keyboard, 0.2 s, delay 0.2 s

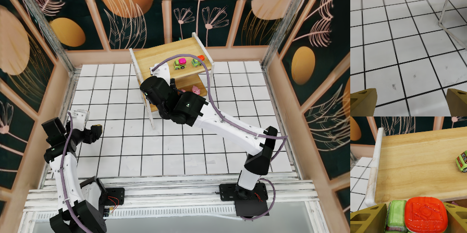R -63 594 490, -23 41 88, 97 4 24, 49. L -358 794 428, 20 58 79, 97 -2 -23, 67. Camera 967, 0 86 51, 100 0 0

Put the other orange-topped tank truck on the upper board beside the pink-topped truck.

R> d1 w1 x6
